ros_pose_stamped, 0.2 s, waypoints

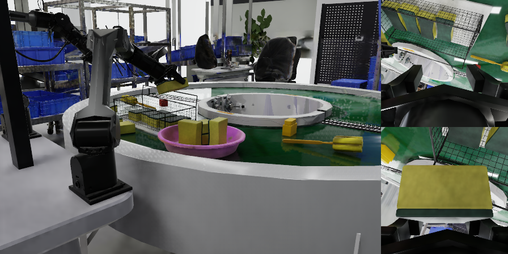R 476 -11 176, 81 -22 -54, 3 94 -35, 51. L 321 247 240, 66 -22 -72, -1 95 -31, 68. Camera -315 -960 327, 65 72 -25, 74 -67 0
right_pose: {position: {x: 0.4757, y: -0.0107, z: 0.1762}, orientation: {x: -0.070, y: 0.874, z: -0.164, w: 0.453}}
right_gripper: {position: 0.0510}
left_pose: {position: {x: 0.3215, y: 0.2470, z: 0.2399}, orientation: {x: -0.060, y: 0.925, z: -0.143, w: 0.348}}
left_gripper: {position: 0.0679}

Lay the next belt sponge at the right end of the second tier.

right_pose: {position: {x: 0.4748, y: -0.0106, z: 0.1730}, orientation: {x: -0.072, y: 0.874, z: -0.166, w: 0.452}}
right_gripper: {position: 0.0359}
left_pose: {position: {x: 0.3215, y: 0.2469, z: 0.2399}, orientation: {x: -0.060, y: 0.925, z: -0.143, w: 0.348}}
left_gripper: {position: 0.0692}
